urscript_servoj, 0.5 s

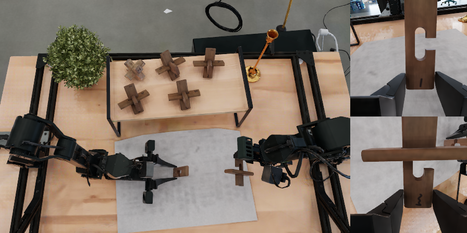R joints 13 63 43 -33 9 -78, -32 -166 144, 4 60 -80, 3 80 60, 28. L joints -11 118 30 73 -10 3, -58 20 54, -1 -97 -26, -100 3 -9, 28. Camera -201 26 926, 35 -2 -94, -2 -100 1
servoj([0.2278, 1.1031, 0.7542, -0.5696, 0.1559, -1.3621]) # right
rq_move(166) # right
servoj([-0.1839, 2.0562, 0.5237, 1.2753, -0.1777, 0.0532]) # left
rq_move(166) # left

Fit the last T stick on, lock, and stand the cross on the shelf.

rq_move(255) # right
servoj([-0.1727, 2.1735, 0.6311, 1.4129, -0.1805, 0.0521]) # left
rq_move(254) # left
